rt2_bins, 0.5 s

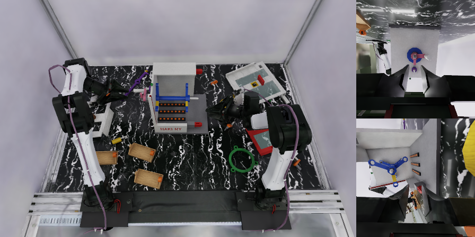R 382 -125 79, 50 79 -35, -12 -34 -93, 34. L 428 260 155, -1 -75 -66, 100 1 -3, 32. Camera -183 11 959, 52 1 -86, 0 -100 -1

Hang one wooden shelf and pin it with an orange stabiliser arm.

0 100 85 136 76 134 149 156 128 128 128 128 128 128 161
